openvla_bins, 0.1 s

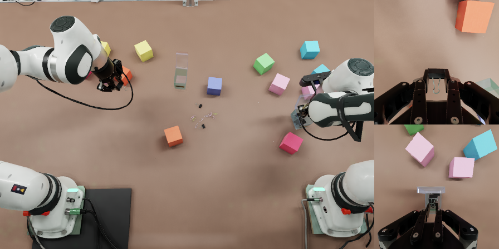R 483 -42 1027, 1 33 94, 98 -19 5, 21. L -271 -156 1003, 18 33 93, 44 -87 22, 29. Camera 1036, -1 -35 -94

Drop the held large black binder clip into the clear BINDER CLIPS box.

121 123 118 128 126 123 80 145 126 119 125 128 113 0
